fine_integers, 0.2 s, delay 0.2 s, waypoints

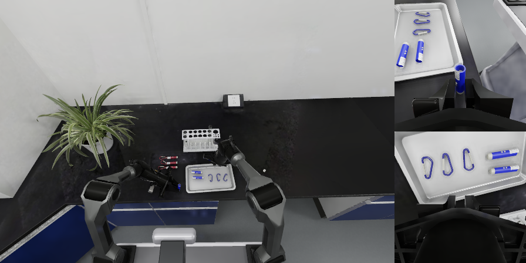R 401 -139 95, 19 12 -98, 14 98 14, 14. L 296 72 43, -17 -75 -64, -98 17 7, 12. Camera -56 -58 921, 63 2 -77, 0 -100 -3
40053,-13914,9545,2254,29484,1952,1405,29579,7174,4331,15485,-17785,6474,1223

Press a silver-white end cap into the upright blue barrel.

40540,-19915,9045,3287,29264,1517,1510,29571,7162,4349,15576,-17721,6429,0
